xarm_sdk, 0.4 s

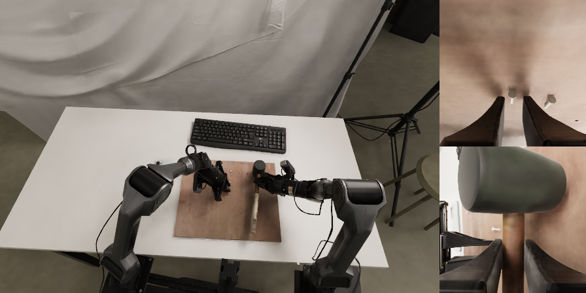R 331 -129 63, 39 74 -56, -7 -58 -81, 19. L 318 -3 27, 0 -48 -88, 100 2 -1, 16. Camera -104 15 946, 56 2 -83, 5 -100 1
right.set_servo_cartesian([330.8, -129.1, 63.4, -124.3, -9.6, -21.1])
right.set_gripper_position(158)
left.set_servo_cartesian([318.0, -3.0, 26.7, -179.1, 28.4, 91.8])
left.set_gripper_position(135)

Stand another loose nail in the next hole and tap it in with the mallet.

right.set_servo_cartesian([326.8, -130.1, 64.0, -124.3, -8.0, -22.2])
right.set_gripper_position(0)
left.set_servo_cartesian([315.9, -1.9, 23.7, -179.2, 28.2, 91.2])
left.set_gripper_position(136)
